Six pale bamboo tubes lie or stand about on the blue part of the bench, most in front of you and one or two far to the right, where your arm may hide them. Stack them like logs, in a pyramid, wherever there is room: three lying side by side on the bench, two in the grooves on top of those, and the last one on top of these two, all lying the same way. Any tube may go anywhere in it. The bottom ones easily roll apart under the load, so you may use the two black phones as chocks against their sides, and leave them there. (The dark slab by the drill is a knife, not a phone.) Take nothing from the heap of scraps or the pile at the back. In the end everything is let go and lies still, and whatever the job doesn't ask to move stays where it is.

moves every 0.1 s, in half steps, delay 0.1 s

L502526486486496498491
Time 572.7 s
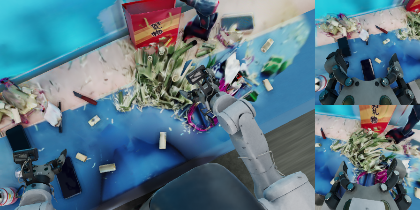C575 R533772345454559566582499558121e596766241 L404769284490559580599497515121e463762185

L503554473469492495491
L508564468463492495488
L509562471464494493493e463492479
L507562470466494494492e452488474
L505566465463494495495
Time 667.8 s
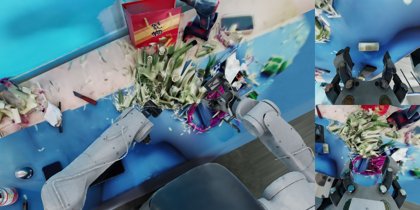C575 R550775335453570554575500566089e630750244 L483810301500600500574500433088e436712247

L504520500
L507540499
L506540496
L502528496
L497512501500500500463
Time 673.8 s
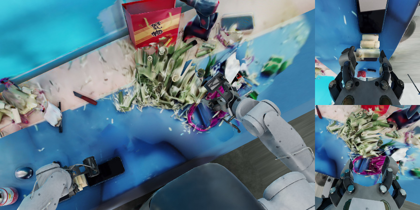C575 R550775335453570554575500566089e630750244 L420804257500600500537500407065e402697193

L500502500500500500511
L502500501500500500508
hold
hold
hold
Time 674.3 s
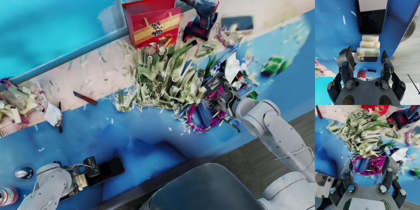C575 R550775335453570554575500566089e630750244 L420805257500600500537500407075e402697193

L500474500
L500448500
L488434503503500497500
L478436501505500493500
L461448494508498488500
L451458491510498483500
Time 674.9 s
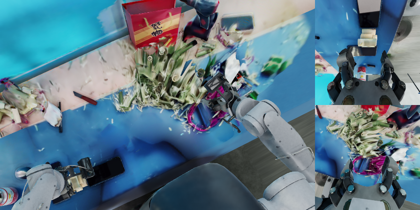C575 R550775335453570554575500566089e630750244 L418793256505600500536498407075e401693187

L436468487510498483507
L434472486510498483507
L435474484508496482507
L429472482508498482500
L429472484507498484505
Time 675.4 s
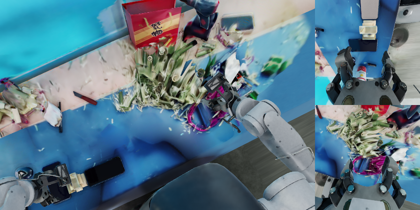C575 R550775335453570554575500566089e630750244 L405786252524597508536499407083e402686180

L441478485506498487500
L457484489504500491500
L476490494
L480492496502498496500e503478519
L482492496503500493500e502474525
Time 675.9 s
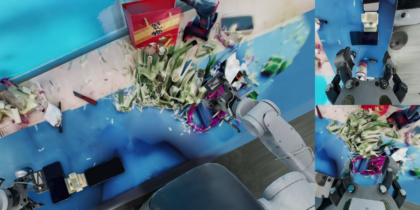C575 R550775335453570554575500566089e630750244 L395782249533593513537499407086e402681182

L475492493502500496500
L481494494502500496500
L486494496
L486494496502500496500e503480528
L486496496502500495500e504476535
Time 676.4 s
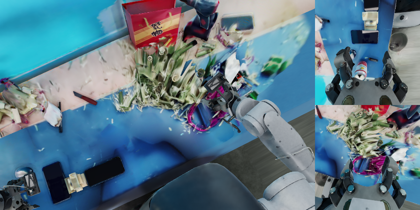C575 R550775335453570554575500566089e630750244 L391780248538591515537500407086e403678185

L484494493
L491498496
Le500496509
hold
hold
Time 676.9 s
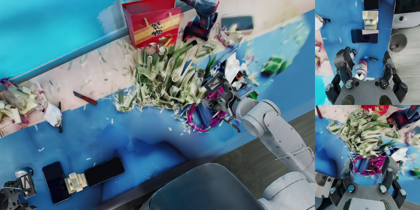C575 R550775335453570554575500566089e630750244 L389780248539591515537500407086e403675189

hold
hold
hold
hold
hold
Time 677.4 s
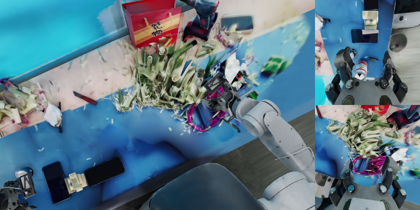C575 R550775335453570554575500566089e630750244 L389780248539591515537500407086e403674190

hold
hold
hold
hold
hold
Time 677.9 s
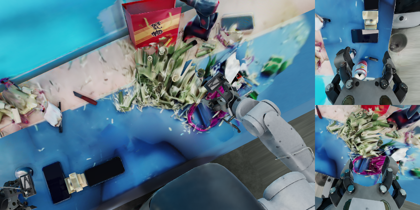C575 R550775335453570554575500566089e630750244 L389780248539591515537500407086e403674190

hold
hold
hold
hold
hold
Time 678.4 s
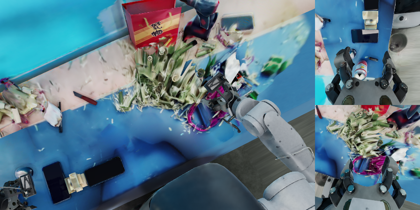C575 R550775335453570554575500566089e630750244 L389780248539591515537500407086e403674190

done
